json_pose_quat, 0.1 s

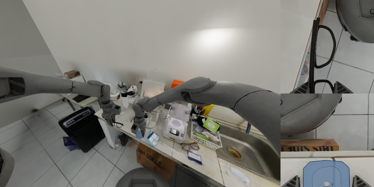R 449 33 17, 0 0 -100, 47 88 0, 68. L 466 259 136, 0 0 -100, -98 18 0, 29. Base. Camera 51 24 712, 84 1 -54, 1 -100 0
{"right": {"position": [0.449, 0.033, 0.017], "rotation": [0.001, 0.242, 0.970, 0.001], "gripper": 0.068}, "left": {"position": [0.466, 0.259, 0.136], "rotation": [0.001, -0.639, 0.769, -0.001], "gripper": 0.029}, "base": [0.000, 0.000, 0.000]}

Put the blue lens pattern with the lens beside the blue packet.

{"right": {"position": [0.446, 0.032, 0.018], "rotation": [0.000, 0.241, 0.971, -0.001]}, "left": {"rotation": [0.001, -0.639, 0.769, 0.000], "gripper": 0.025}}
